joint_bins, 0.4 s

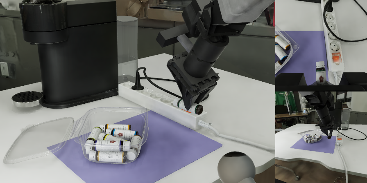R joints -18 122 87 -19 -3 -17, 479 -160 95, 58 -13 -81, -4 -99 13, 20. Camera -28 394 421, 74 -57 -37, -61 -79 0

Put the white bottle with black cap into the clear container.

146 139 153 112 119 131 0
